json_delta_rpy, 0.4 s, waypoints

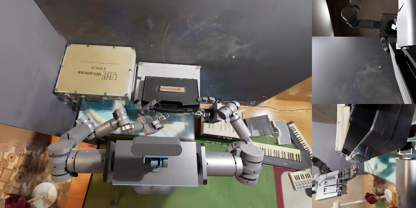R 404 -305 296, 22 97 9, 64 -21 74, 77, tips -101 -14 160, -153 -120 149, -123 -134 151, -51 -80 43, -35 -101 42. L 333 -26 414, 54 -69 48, -33 -69 -64, 164, tips -105 8 160, -204 186 110, -177 207 117, -47 84 41, -28 103 41. Camera -13 3 1482, 34 0 -94, 2 -100 1

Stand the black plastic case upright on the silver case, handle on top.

{"right": {"position": {"x": -13.2, "y": 31.0, "z": 43.8}, "rotation": {"roll": 0.5, "pitch": 12.2, "yaw": -9.1}, "grip": 0.38, "thumb": {"thumb_x": 0.2, "thumb_y": 2.4, "thumb_z": 0.5}, "index": {"index_x": 1.4, "index_y": 1.3, "index_z": -0.1}, "middle": {"middle_x": 1.0, "middle_y": 1.1, "middle_z": -0.4}, "ring": {"ring_x": -0.1, "ring_y": 0.0, "ring_z": -0.4}, "little": {"little_x": -0.2, "little_y": -0.1, "little_z": -0.5}}, "left": {"position": {"x": 19.8, "y": 34.9, "z": 58.9}, "rotation": {"roll": -1.1, "pitch": -1.1, "yaw": 1.2}, "grip": 0.97, "thumb": {"thumb_x": 0.0, "thumb_y": 0.2, "thumb_z": 0.0}, "index": {"index_x": -0.6, "index_y": 0.6, "index_z": -0.8}, "middle": {"middle_x": 0.1, "middle_y": -0.1, "middle_z": 0.1}, "ring": {"ring_x": 0.0, "ring_y": 0.0, "ring_z": 0.1}}}
